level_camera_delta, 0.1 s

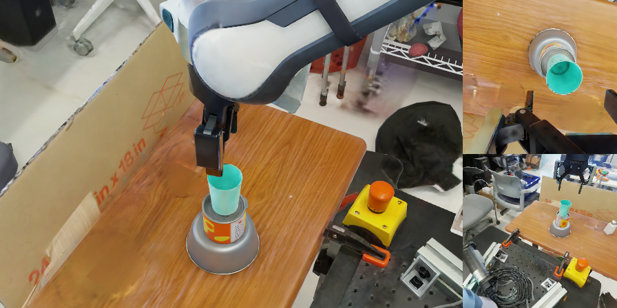R -12 573 511, 0 100 0, -23 0 -97, 76. Camera 798, 0 75 66, 100 0 0

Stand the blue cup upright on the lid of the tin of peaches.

R500497500500500500499
